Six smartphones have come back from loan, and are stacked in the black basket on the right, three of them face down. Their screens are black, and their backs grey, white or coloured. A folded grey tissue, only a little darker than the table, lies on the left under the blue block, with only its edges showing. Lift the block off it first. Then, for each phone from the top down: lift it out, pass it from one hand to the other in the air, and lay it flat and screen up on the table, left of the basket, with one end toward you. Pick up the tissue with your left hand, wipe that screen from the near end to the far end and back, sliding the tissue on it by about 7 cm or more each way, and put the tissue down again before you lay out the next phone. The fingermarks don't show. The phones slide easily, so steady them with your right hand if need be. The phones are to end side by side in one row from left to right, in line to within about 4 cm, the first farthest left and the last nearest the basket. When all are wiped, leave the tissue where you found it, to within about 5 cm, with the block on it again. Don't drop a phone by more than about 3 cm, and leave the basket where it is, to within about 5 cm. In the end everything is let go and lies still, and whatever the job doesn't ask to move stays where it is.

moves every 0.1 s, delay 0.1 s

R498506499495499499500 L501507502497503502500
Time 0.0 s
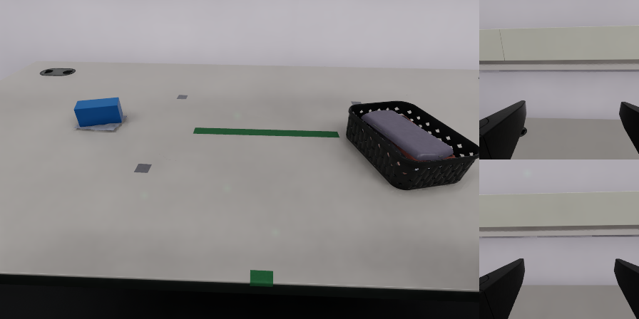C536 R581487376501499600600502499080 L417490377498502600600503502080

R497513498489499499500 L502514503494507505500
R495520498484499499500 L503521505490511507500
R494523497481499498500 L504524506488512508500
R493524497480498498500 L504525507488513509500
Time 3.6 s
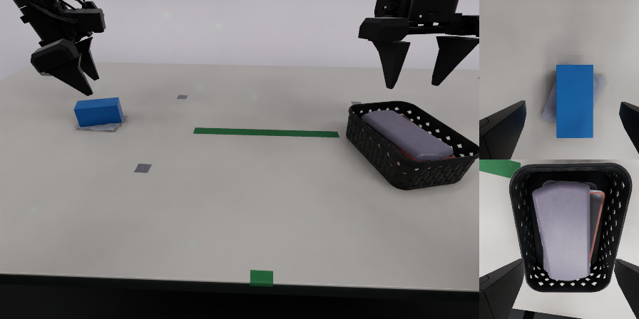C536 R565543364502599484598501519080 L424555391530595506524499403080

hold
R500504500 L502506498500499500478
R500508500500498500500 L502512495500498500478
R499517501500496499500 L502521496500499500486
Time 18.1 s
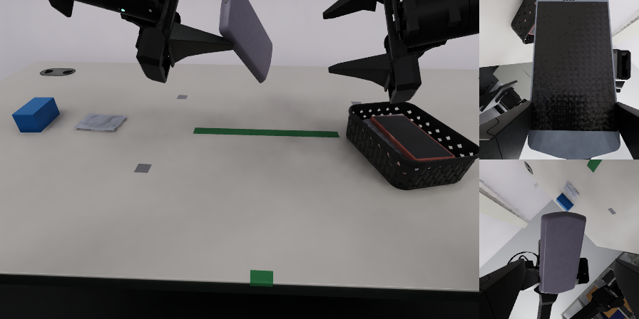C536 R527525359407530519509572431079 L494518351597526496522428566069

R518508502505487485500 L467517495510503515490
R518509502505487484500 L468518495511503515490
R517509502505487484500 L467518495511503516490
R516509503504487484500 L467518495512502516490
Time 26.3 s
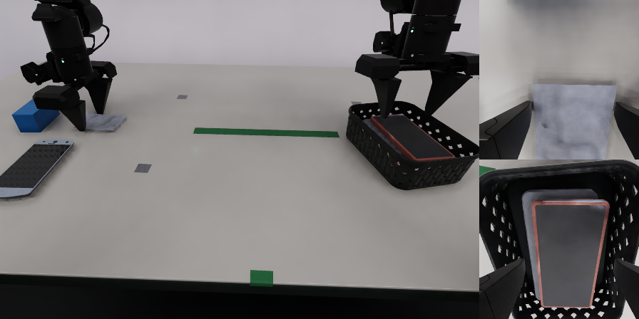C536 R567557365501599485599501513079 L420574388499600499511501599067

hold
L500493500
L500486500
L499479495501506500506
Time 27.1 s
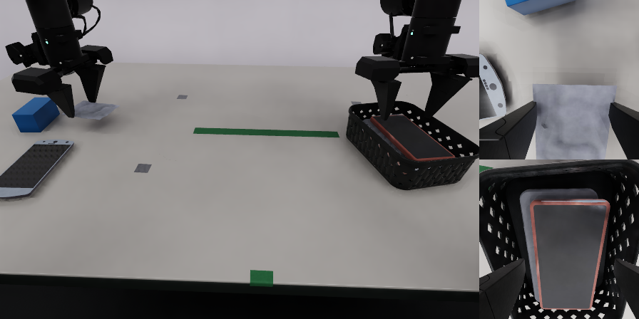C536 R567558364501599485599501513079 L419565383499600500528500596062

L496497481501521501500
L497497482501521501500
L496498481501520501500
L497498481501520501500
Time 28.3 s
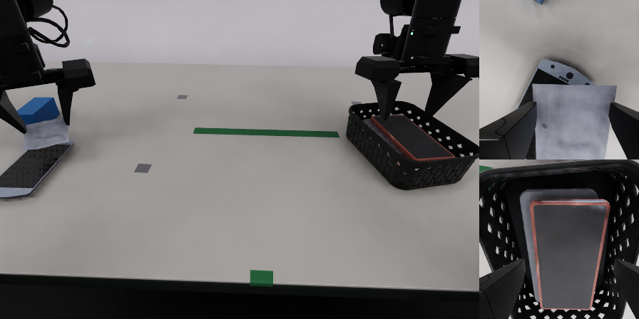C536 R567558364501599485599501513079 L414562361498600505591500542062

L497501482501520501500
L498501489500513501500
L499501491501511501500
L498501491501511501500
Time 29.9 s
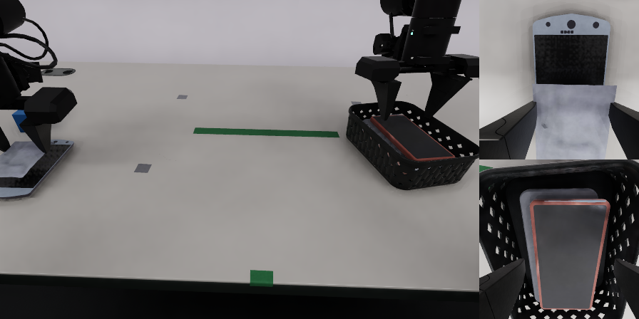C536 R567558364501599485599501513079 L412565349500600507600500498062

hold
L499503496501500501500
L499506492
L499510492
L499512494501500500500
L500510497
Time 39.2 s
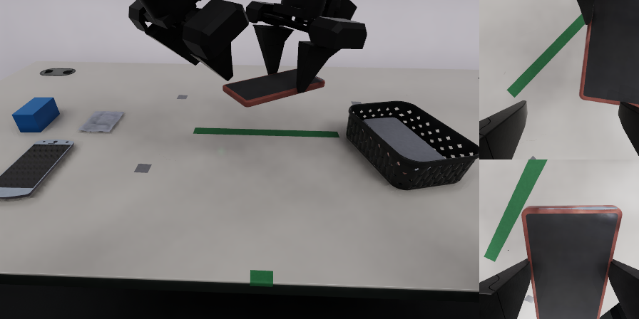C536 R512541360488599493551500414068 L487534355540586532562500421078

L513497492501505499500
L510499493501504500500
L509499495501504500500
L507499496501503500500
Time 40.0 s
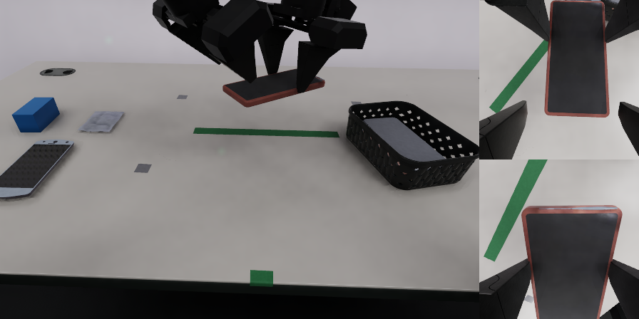C536 R512541360488599493551500414068 L495533350544585529553501415078

L505499497501502500500
L503500498
hold
hold
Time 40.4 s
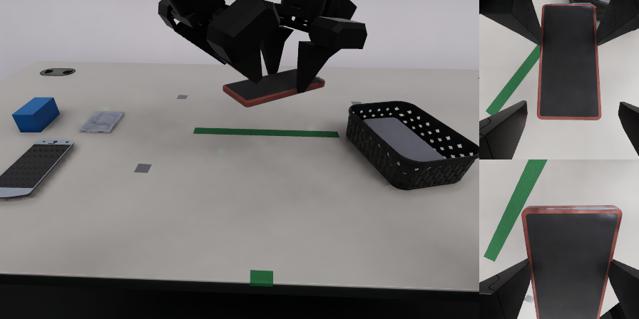C536 R512541360488599493551500414068 L496532350545585529552501415078

hold
L501505501
L503510502
L505513504
L505511503499500500500
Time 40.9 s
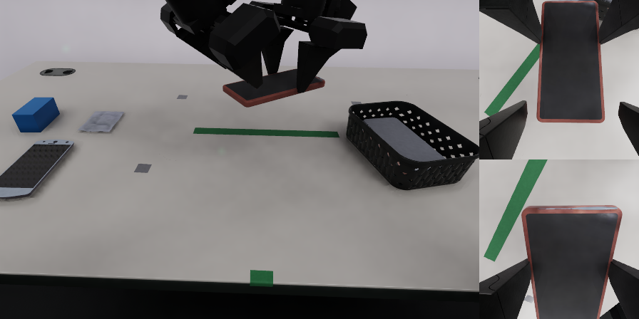C536 R512541360488599493551500414068 L497535350545585529552501415078

L505509503
L503506502
L503504502
L503504502
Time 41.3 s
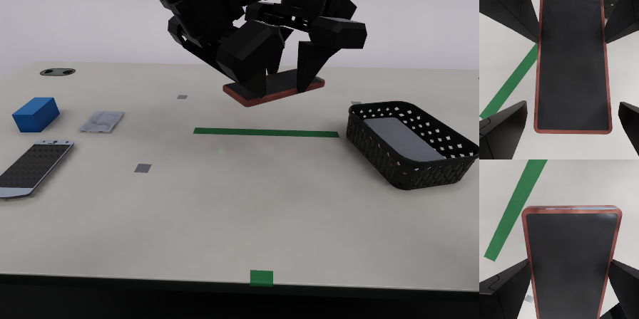C536 R512541360488599493551500414068 L498538351545585528552501414078

L504505502
L504505501
L503504501
L502504502
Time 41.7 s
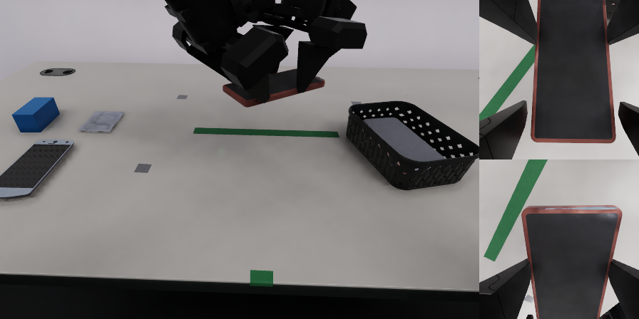C536 R512541360488599493551500414068 L499540352545585528552501414078

L501503501500500500478
L501500501500500499478
L500499500500500499486
L500500500500500500489
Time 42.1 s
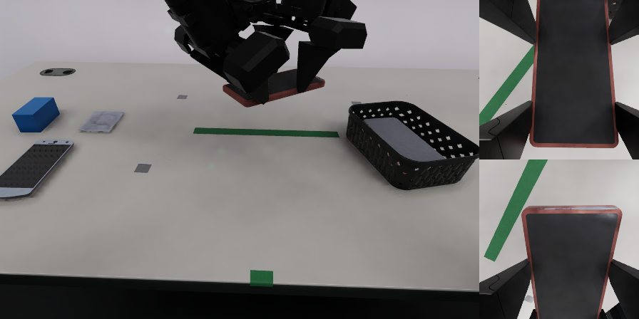C536 R512541360488599493551500414068 L500541352545585528552501414068

L500500500500500500489
L500499500500500500489
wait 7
R499500500500500500514
R499500500500500500513
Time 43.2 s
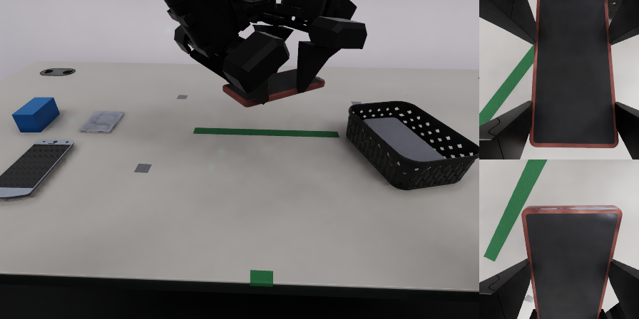C536 R512541360488599493551500414069 L500541352545585528552501414068

R500499500500500501510
hold
R502493501
R503486501
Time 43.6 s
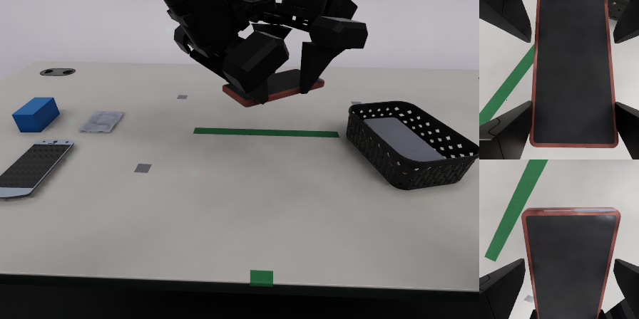C536 R512540360488599493551501414079 L500541352545585528552501414068

R511480504500496500500 L494505498500499500490
R519478504500491499500 L489508497500497500490
R526486504500485499500 L478512494500493500490
R529495504501482500500 L471513493500489500490
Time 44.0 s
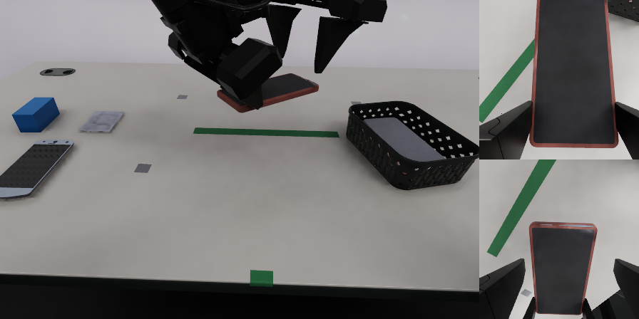C536 R518533361489599492558500419079 L497543351544585529554500416068

R529503504500480500500 L467513493500486500490
R529504503500480499500 L467513493500485500490
R528506502500480499500 L466512494500485500490
R528507502500480500500 L466511494500485500490
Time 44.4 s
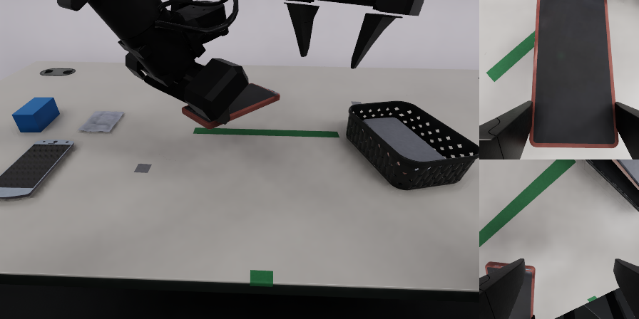C536 R529534362491599489578500437079 L484548348538585537569500427068

R528507503500480500500 L466510494500485500490
R529507503500480500500 L466510494500485500490
R528508503500480499500 L465511494499485501490
R528508503500480499500 L466511493499485501490
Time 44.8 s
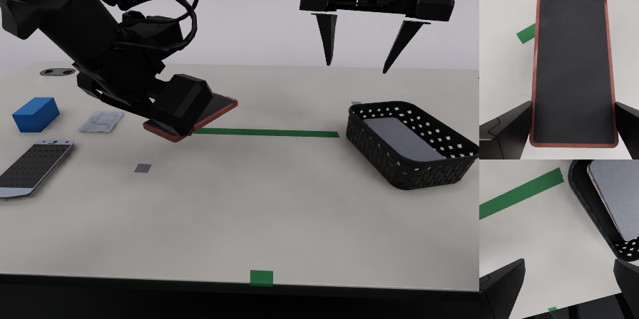C536 R541536363494599486592500461079 L470552345530585544582500443068

R528507503501480500500 L466510493500485500490
R528507502501480500500 L466511493500485500490
R529507503500480499500 L465511494500485500490
R528507503500480499500 L465510494500485500490
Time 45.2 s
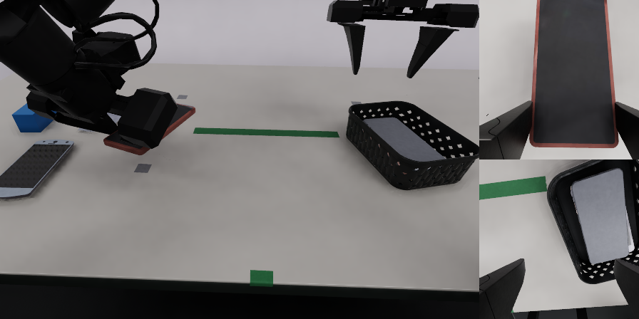C536 R552539364498599486599500488079 L457556343520585549592500461068

R527507503500481500500 L466511494500485500490
R526507503500482500500 L466512493500485500490
R519505502500486500500 L467514493500486501490
R514503500500490500500 L467516493499486501490
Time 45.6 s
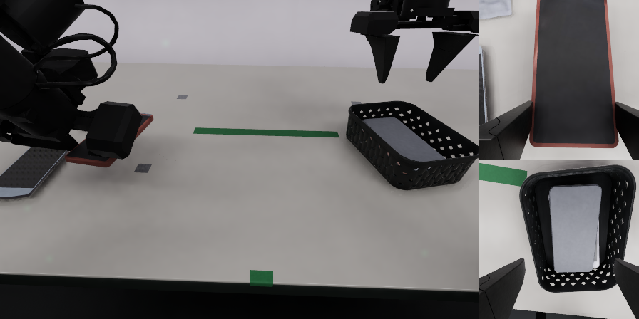C536 R563542365501599485599501514079 L443560340510585552598501481068

R506502500501496500500 L473519496500488500490
R502500500 L477522496500490500490
L487521498500494500490
L495520499
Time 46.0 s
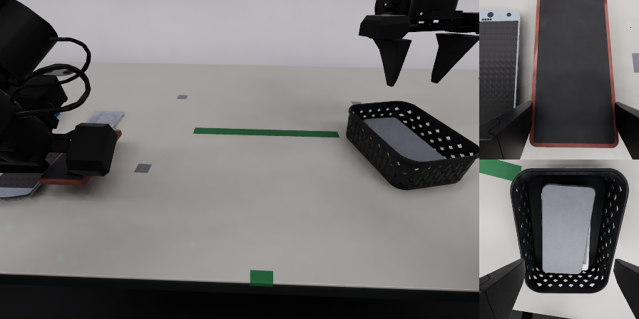C536 R565543365502599486598501520079 L433568338501585553600501496068

L500514500
L500509499
L499505499500500501514
L499503499500500501509
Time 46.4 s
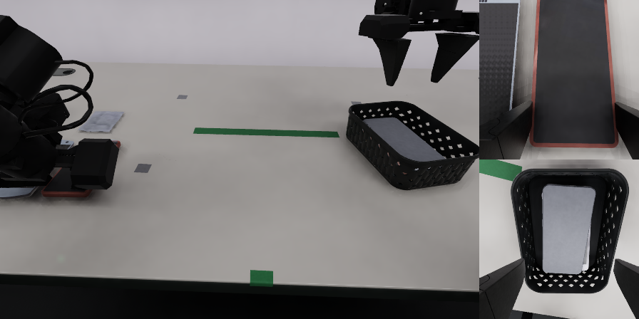C536 R565542365502599486598501520079 L433573338501585553600500498069

L499501500500500500506
hold
L499493499
L500485499
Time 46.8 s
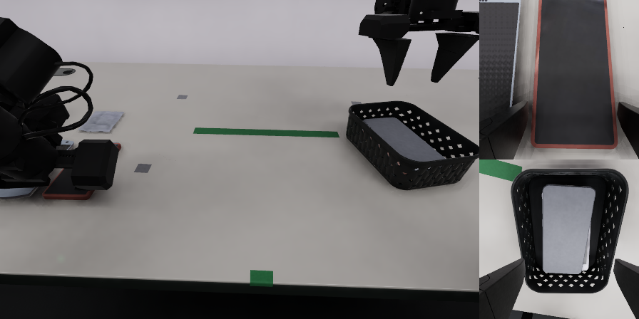C536 R565542365502599486598501520079 L433572338501585553600500498076

L498479507497500501500
L497476516495500501500
L496481526493500500500
L495489530491500500500
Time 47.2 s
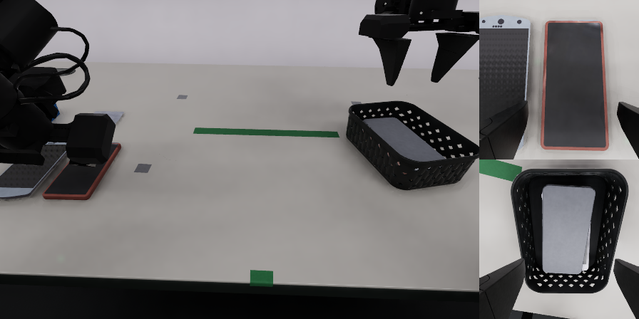C536 R565542365502599486598501520079 L432564342500587549600501498076

L494494534491500500500
L494496534490500500500
L494498534490500500500
L494499534490500500500
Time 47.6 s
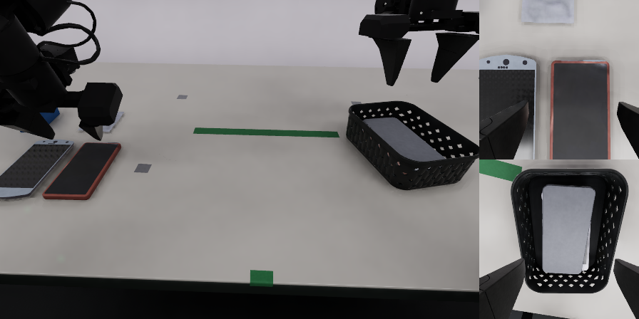C536 R565542365502599486598501520079 L430562356500593537600501498076

L495500534490501501500
L495501534490500500500
L494500534490500500500
L494500534490500500500
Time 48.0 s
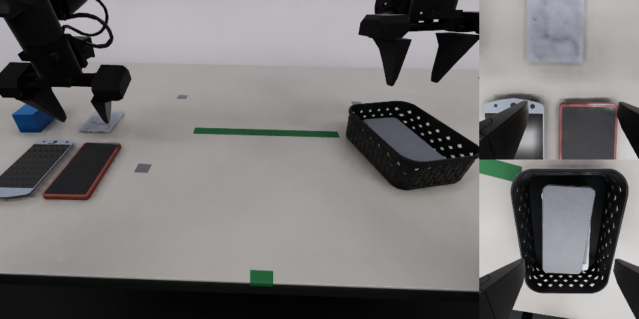C536 R565542365502599486598501520079 L428562370499597524600501498076

L495501534490500500500
L495501533491500500500
L496501521495500500500
L496502516495500500500
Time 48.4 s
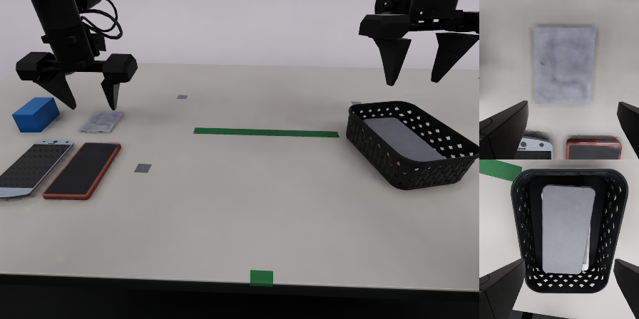C536 R565542365502599486598501520079 L425563382499599511600501498076

L497505517494500500500
L497503518495500500500
L497504513496500500500
L499503507
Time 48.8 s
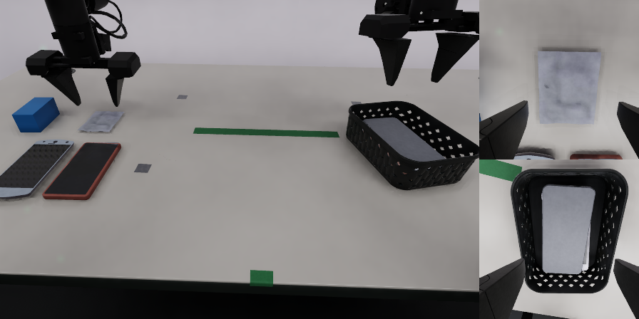C536 R565542365502599486598501520079 L424564389499600504600501498076

L499504505
L499506505498500500500
L498505505
L499504504
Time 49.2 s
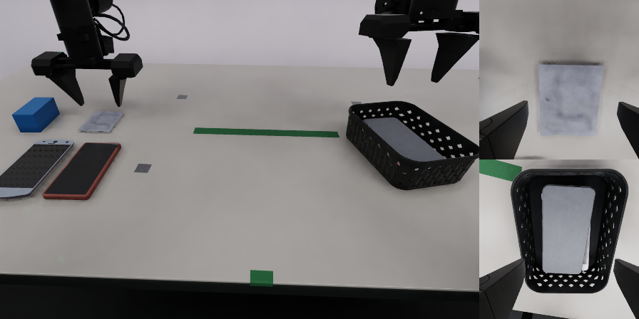C536 R565542365502599486598501520079 L424566391499600502600501498076

L498505503498500500500
L499505504
L499505504
L499504503
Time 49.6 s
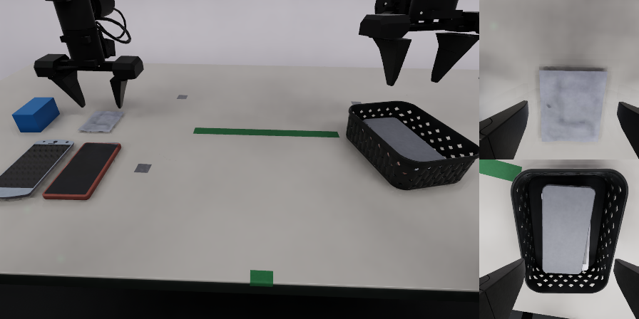C536 R565542365502599486598501520079 L424567393499600500600501498076

L499501502
hold
hold
hold
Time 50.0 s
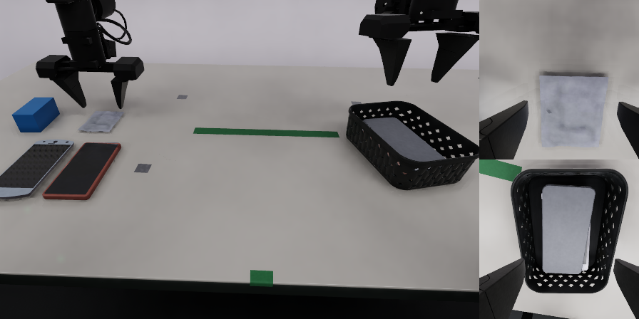C536 R565542365502599486598501520079 L424568394499600501600501498076

R500504500 L500506499499500500500
R500508501 L500510499
R500517500499501500500 L501512500
R501523500499503500500 L502513500499501499500
R501527500500503500500 L501509501
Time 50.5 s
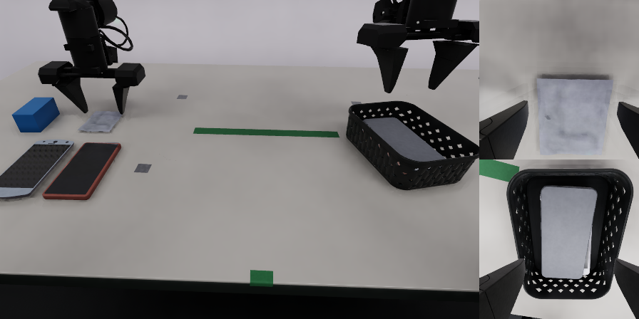C536 R565547365502599486598501519079 L424572393499600499600501497076

R501528501500503500500 L501506500
R499524501 L500503500
R499519501500502500500
R499513500 L500500500500500500482
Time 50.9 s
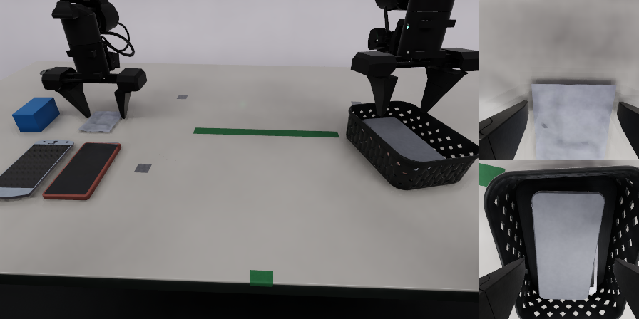C536 R565557365502599486599500516079 L424574394500600499600500497076

R500510500 L500501500500500500482
R500505500 L500501500500500500488
L500501500500500500495
L500493500500500500495
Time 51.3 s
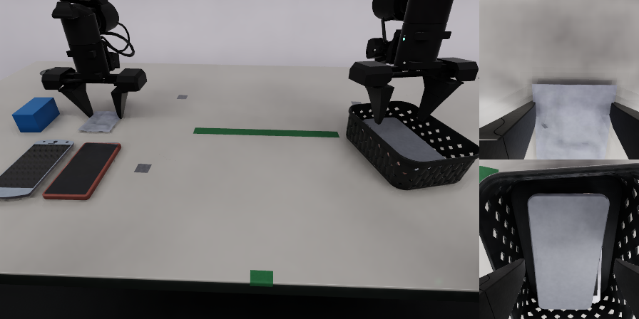C536 R565560365502599486599500515079 L424574394500600499600500497063

L500488500500500500495
L501479494500500500505
L502475487
L504481478501500500500
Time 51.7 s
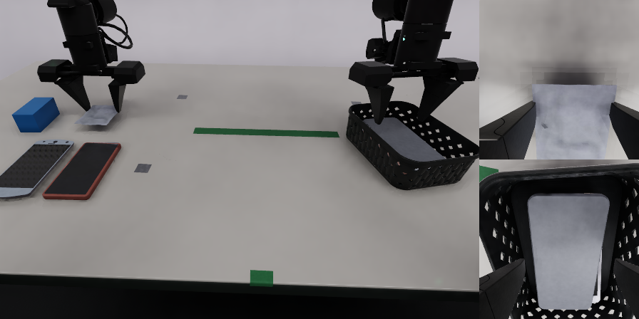C536 R565560365502599486599500515079 L424568392500600499600500497063

L505487472
L506494468502499500500
L506496468
L506498468502500500500
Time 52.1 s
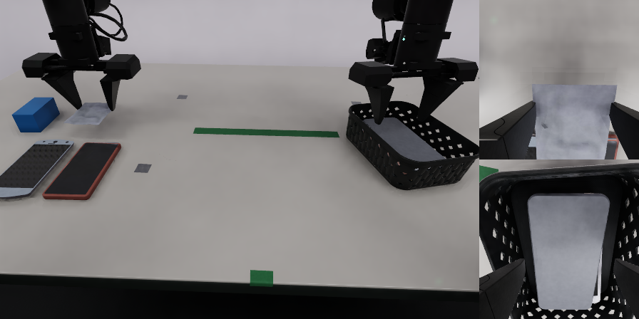C536 R565560365502599486599500515079 L427563381500600500600500497063

L506498468502500500500
L506500468502500500500
L505500468502499500500
L506500467
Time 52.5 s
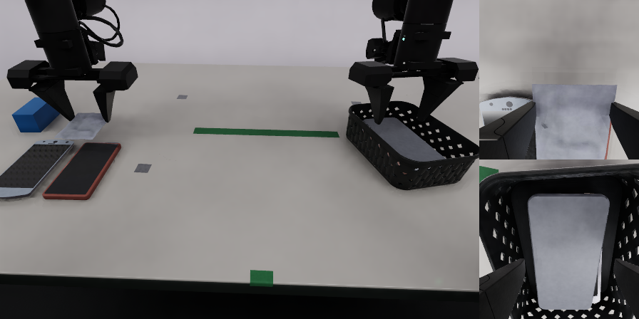C536 R565560365502599486599500515079 L429563368500600503600500497063

L505500469502500500500
L504500481
L503500485
L503501485502499500500
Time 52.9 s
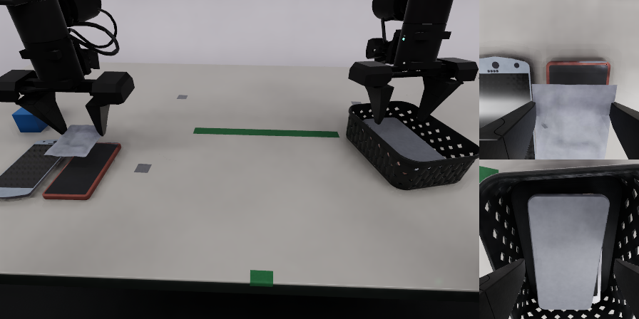C536 R565560365502599486599500515079 L431563357500600505600500497063

L502502484
L502501487
L501500493
L501502495
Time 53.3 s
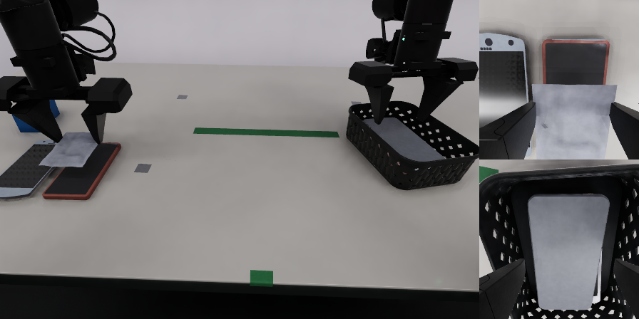C536 R565560365502599486599500515079 L432563352500600506600500498063

L501503496
L501503494
L501503495
L501503495
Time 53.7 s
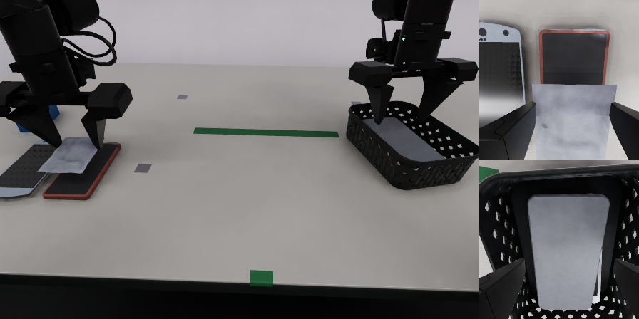C536 R565560365502599486599500515079 L432564350500600506600500498063

L501503496
L501502496
L500501498
hold
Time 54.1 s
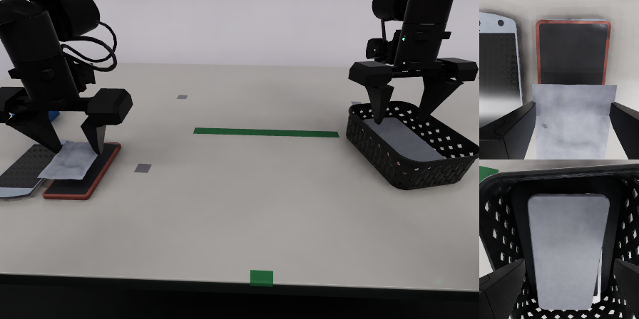C536 R565560365502599486599500515079 L433565348500600506600500498063

hold
hold
L500503497501500500500
L500506493
L500510492501500501500
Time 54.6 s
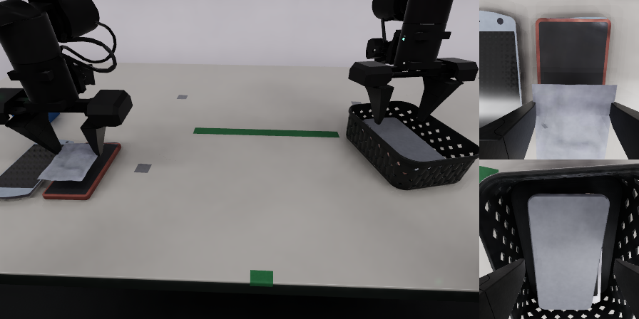C536 R565560365502599486599500515079 L433566347500600507600500498063

L500512494
L500510498
L499507499
L499503503
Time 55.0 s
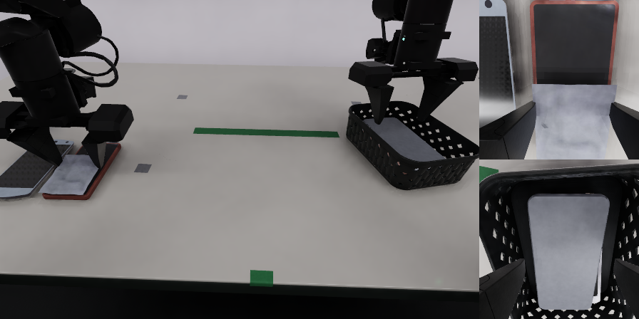C536 R565560365502599486599500515079 L433570345499600508600501497063

L500501506501500500500
L501500515503500500500
L500500521505500500500
L500498528506500500500
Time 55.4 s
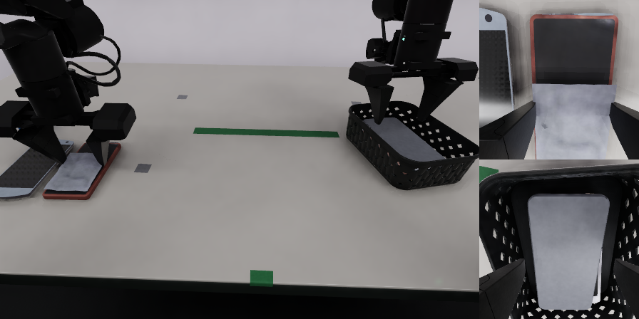C536 R565560365502599486599500515079 L433570349499599511600501498063

L501499531506500500500
L501499533506500500500
L501499532507500500500
L500499528506500500500
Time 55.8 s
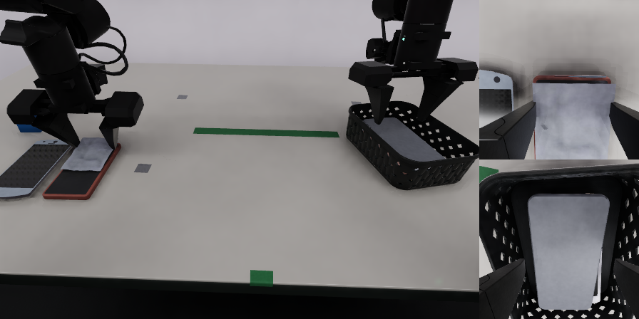C536 R565560365502599486599500515079 L433570361500598519600501498063

L501499526505500500500
L500499518503500500500
L500500512
L500501501502500500500
